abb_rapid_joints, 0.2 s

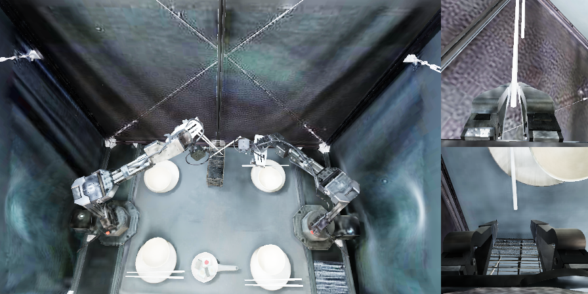R joints -52 7 11 17 60 -57, 298 -163 130, 0 31 -95, -100 2 0, 40. L joints 27 5 -18 43 78 79, 333 131 368, 76 -2 -65, -39 79 -48, 6. Camera -206 5 1248, 45 -1 -89, 2 -100 2
T_ROB_R: MoveAbsJ [-52.1,7.2,11.1,17.2,60.4,-57.5], vmax, fine, tool0;
T_ROB_R: g_MoveTo 39.6;
T_ROB_L: MoveAbsJ [27.4,4.8,-18.2,43.3,78.4,79.5], vmax, fine, tool0;
T_ROB_L: g_MoveTo 5.9;

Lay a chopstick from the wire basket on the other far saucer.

T_ROB_R: MoveAbsJ [-47.9,8.7,7.0,9.5,63.2,-45.6], vmax, fine, tool0;
T_ROB_R: g_MoveTo 40.2;
T_ROB_L: MoveAbsJ [34.5,-0.8,-13.7,29.6,76.3,73.9], vmax, fine, tool0;
T_ROB_L: g_MoveTo 0.0;
